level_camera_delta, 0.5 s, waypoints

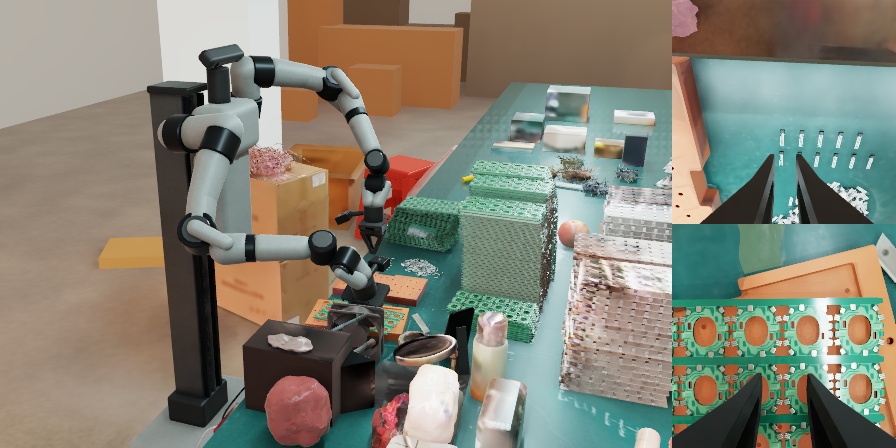R 88 795 1537, 22 88 42, 89 0 -46, 28. L 108 770 1894, 2 100 -2, 29 1 96, 13. Camera 828, 0 34 94, 100 0 0

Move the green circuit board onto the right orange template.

R497488497499501500500 L508514496501504502502
